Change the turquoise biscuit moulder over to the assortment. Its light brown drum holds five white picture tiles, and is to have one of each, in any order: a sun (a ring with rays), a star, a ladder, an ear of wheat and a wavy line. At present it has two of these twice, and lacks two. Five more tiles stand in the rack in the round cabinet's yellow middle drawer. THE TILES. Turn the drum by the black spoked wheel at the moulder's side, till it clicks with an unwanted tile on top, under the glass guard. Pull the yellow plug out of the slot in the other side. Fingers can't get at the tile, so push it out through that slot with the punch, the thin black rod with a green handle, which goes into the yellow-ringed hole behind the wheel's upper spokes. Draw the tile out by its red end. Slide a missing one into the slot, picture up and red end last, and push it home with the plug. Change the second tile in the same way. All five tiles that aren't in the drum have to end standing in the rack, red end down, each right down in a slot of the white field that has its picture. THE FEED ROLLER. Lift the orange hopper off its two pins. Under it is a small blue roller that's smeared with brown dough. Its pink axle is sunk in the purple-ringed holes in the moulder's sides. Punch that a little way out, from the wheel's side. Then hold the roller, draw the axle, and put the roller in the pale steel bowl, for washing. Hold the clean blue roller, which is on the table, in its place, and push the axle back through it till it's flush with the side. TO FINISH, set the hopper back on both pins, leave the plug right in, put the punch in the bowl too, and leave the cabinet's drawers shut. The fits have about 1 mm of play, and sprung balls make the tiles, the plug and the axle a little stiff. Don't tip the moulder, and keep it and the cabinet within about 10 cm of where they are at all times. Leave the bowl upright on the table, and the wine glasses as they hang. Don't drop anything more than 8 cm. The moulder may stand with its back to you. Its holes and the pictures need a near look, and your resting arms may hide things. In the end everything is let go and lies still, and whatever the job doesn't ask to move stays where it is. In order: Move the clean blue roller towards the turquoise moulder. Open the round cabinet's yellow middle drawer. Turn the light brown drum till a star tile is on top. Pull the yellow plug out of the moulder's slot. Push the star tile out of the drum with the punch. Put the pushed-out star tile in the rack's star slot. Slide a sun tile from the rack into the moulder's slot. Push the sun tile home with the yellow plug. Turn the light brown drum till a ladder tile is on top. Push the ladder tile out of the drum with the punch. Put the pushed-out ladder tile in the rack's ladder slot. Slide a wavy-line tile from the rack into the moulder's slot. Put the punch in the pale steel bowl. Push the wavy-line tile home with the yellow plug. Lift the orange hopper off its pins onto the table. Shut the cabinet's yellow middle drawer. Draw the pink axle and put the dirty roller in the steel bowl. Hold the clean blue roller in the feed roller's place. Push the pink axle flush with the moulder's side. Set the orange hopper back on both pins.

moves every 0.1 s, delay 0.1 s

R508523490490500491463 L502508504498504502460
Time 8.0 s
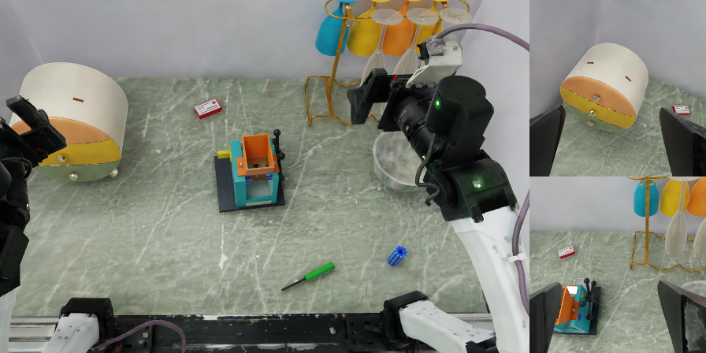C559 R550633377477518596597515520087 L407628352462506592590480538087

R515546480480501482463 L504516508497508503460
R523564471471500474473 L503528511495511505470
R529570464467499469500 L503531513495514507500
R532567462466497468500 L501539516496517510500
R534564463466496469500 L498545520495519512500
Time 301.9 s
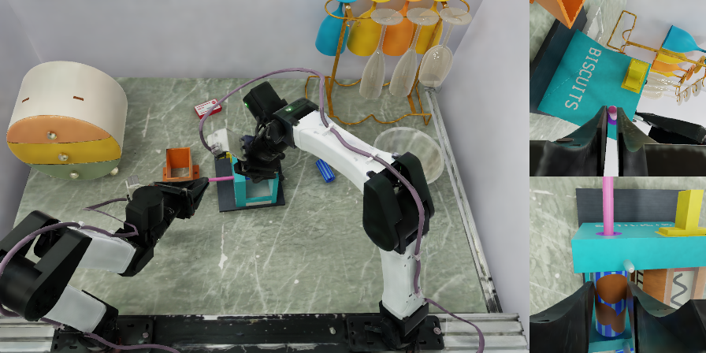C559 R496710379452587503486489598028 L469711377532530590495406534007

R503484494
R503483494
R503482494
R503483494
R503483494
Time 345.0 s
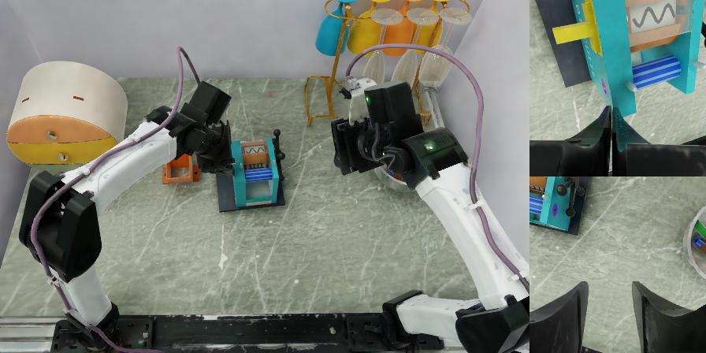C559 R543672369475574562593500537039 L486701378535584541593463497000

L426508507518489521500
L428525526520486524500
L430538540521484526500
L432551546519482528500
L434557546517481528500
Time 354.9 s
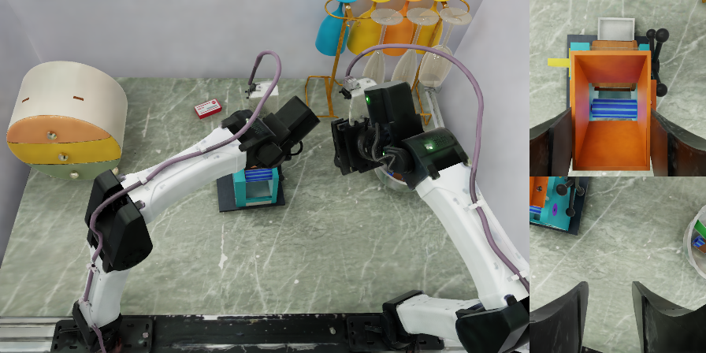C559 R543672368475574562593500537039 L501689384490566574599499515060

L501507496497503500490
L501504497497502500490
L501502497497502500490
L501501497497502500490
L501501497497503500490
L501501497498502500490
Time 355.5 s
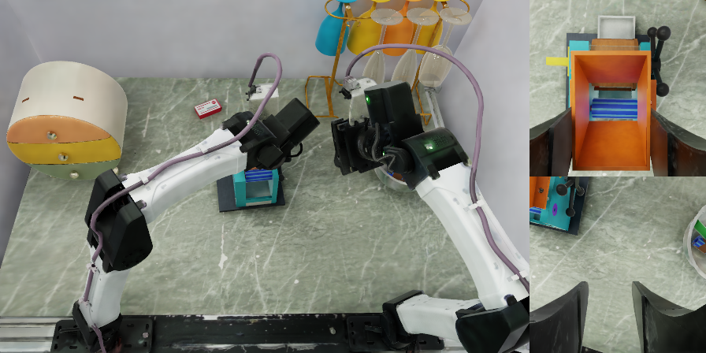C559 R543672368475574562593500537039 L501690384490567574599499515060

L500501497
L499500498
hold
L498499499
L498499499
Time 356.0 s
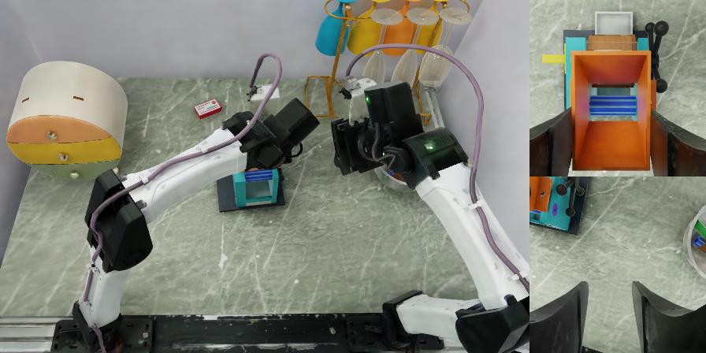C559 R543672368475574562593500537039 L502691384491568573599499513060

L498499500
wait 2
L499500500
L499501500
L499502500
L499503501
L499503501
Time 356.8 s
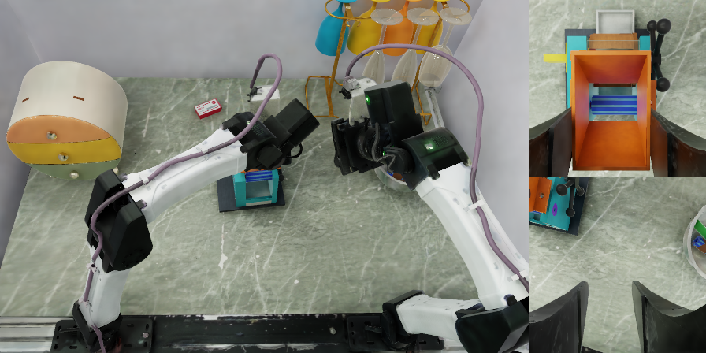C559 R543672368475574562593500537039 L501692383490568572599500513060

L500502502
L501504502
L501504501
L501506501
L500507500
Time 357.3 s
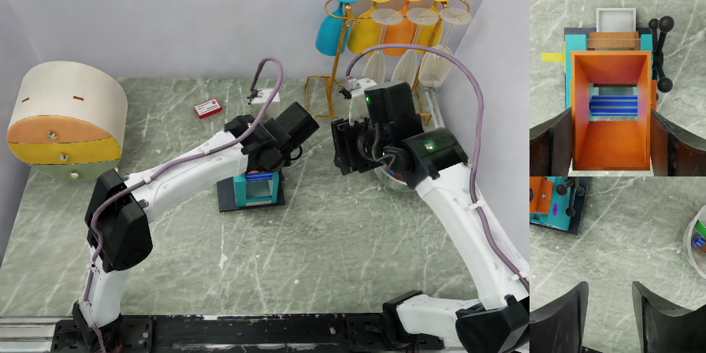C559 R543672368475574562593500537039 L501694383490568572599501513060

L500506500
L500503500
hold
hold
hold
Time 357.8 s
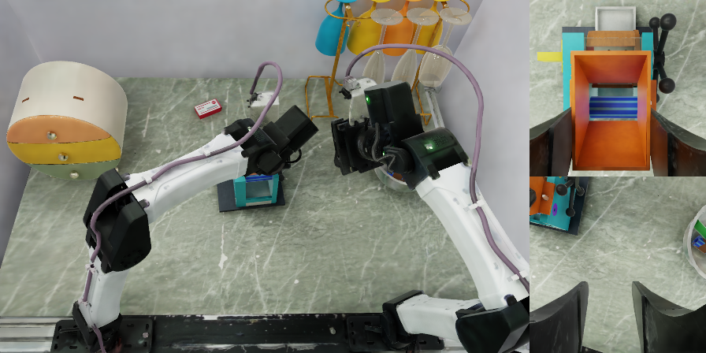C559 R543672368475574562593500537039 L501695383490568573599500513060

L500500500500500499528
L499501499500500499528
L500500499500500499526
hold
L503494501
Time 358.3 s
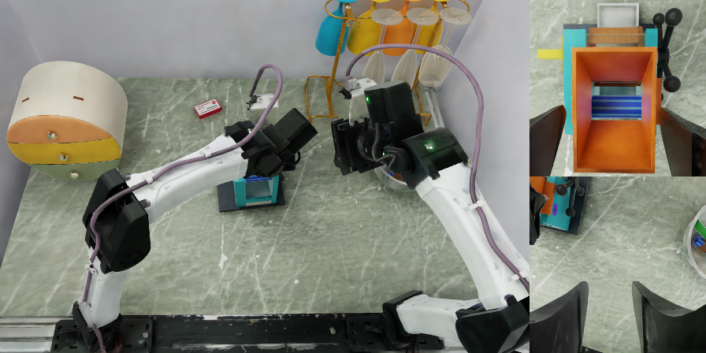C559 R543672368475574562593500537039 L501697383490568572599502513086

L502494502
L502494502
L499486495500500500500
L496479489498500502500
L496469485498500502500
L498460484
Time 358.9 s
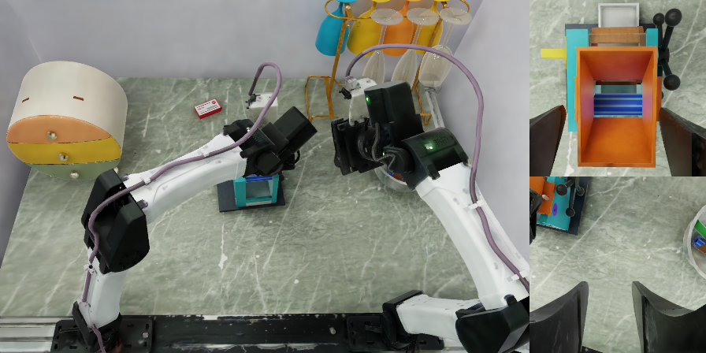C559 R543672368475574562593500537039 L500694382490569572599502513086

L499460483499501500500
L497464482498502500500
L489477485496504501500
L482486488494505501500
L473491488492509501500
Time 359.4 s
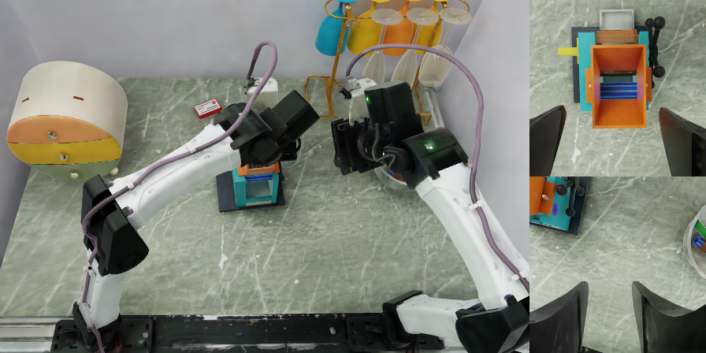C559 R543672368475574562593500537039 L500681379493569572599499510086

L465496487491513502500
L447498487490519503500
L438495487492525502500
L429491487496529500500
L426487487500531499500
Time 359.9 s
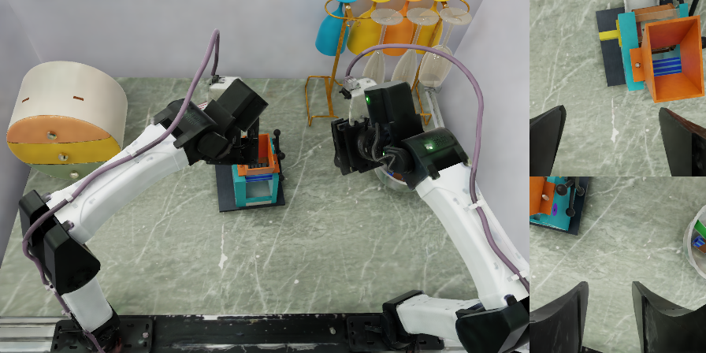C559 R543672368475574562593500537039 L480677373503576565600500495086

L433489490504529499500
L442492492506526500500
L458499497505519500500
L469503500504513501500
L487505504502510500500
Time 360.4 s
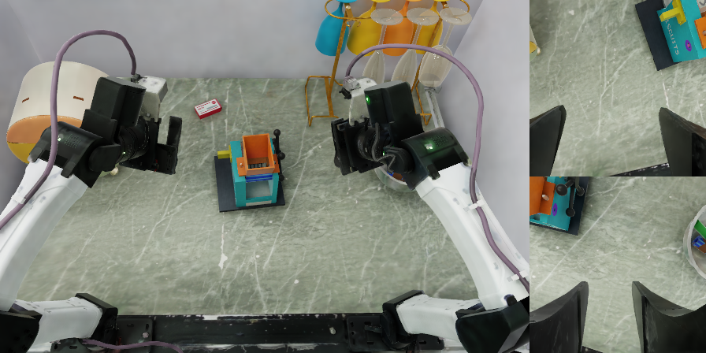C559 R543672368475574562593500537039 L449671367517572567597499476086

L499507506500508500500
L507506507499507500500
L508507507499505500500
L507507507498503500500
L507507507498502499500
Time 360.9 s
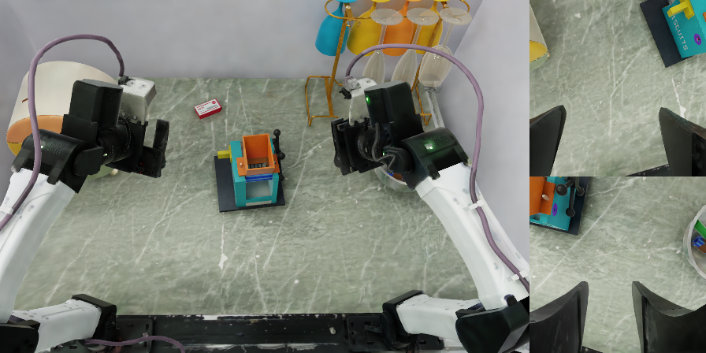C559 R543672368475574562593500537039 L446671367521570568596500471086

L506507506
L504506505
L502503503
hold
hold
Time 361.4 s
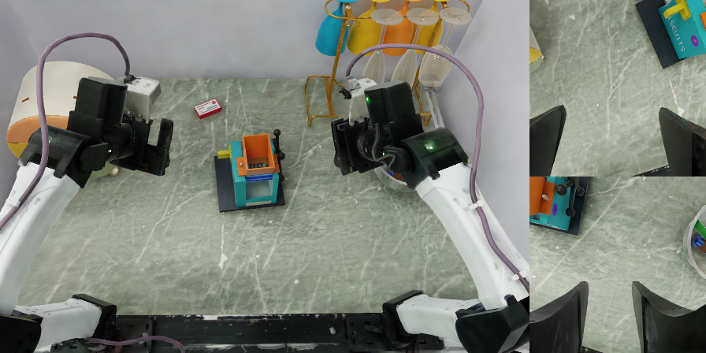C559 R543672368475574562593500537039 L447672369522571566595499469086

hold
hold
hold
hold
hold
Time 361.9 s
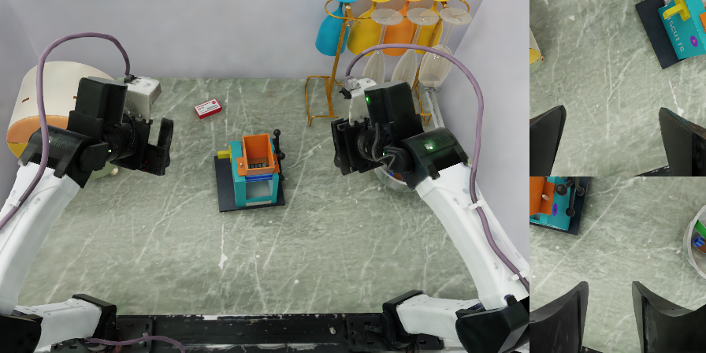C559 R543672368475574562593500537039 L447672369523571566595498469086

hold
hold
hold
hold
hold
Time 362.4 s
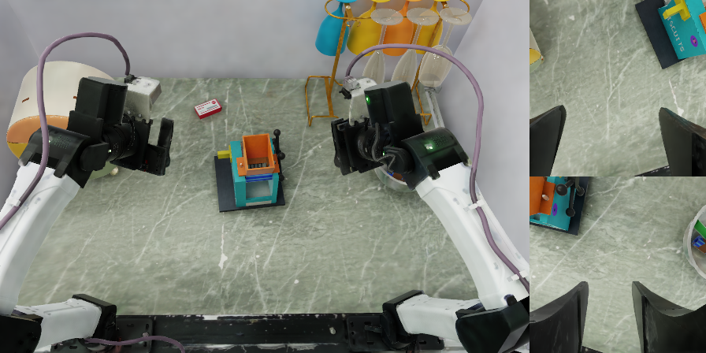C559 R543672368475574562593500537039 L447672369523571566595498469086

hold
hold
hold
hold
hold
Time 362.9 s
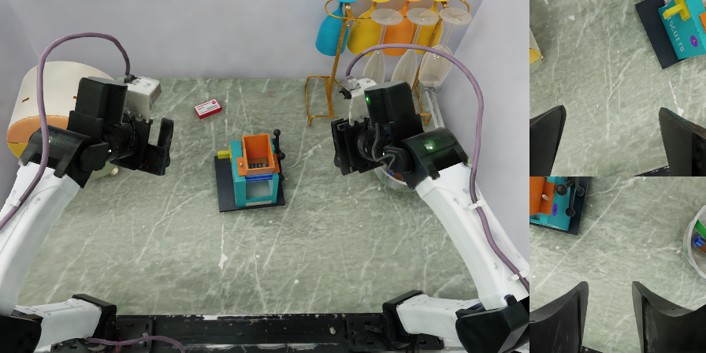C559 R543672368475574562593500537039 L447672369523571566595498469086

done
